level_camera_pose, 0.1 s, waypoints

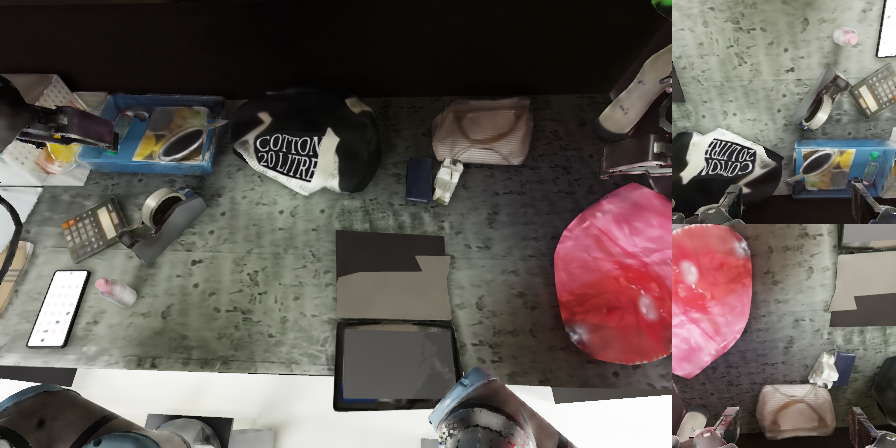R 364 363 268, 2 89 46, -100 -2 9, 87. L -327 345 309, 3 88 48, -100 -1 7, 87. Camera 774, -1 88 48, 100 2 0
R591591317502589546400498509087 L418586327503588548400499507087

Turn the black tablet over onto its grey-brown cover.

R571598317509589545409489539083
